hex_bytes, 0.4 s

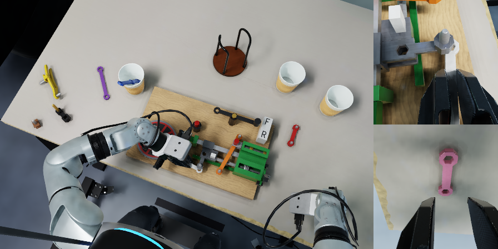R 356 889 73, 34 94 -6, 21 -1 98, 26. L 5 898 204, 68 64 -35, -46 1 -89, 9. Camera 944, 0 94 33, 100 0 0

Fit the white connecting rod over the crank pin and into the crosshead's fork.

800800800800800800ACE7FB78A8028C57FA75EFFF
